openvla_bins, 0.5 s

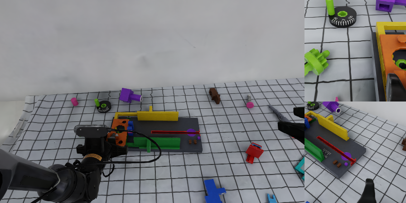R 313 39 419, -49 -13 86, 80 -45 39, 59. L -137 115 603, 6 -29 95, 100 1 -7, 19. Camera 577, -4 -69 -72

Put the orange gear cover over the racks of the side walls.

128 128 128 128 128 128 153 127 121 105 137 135 133 45
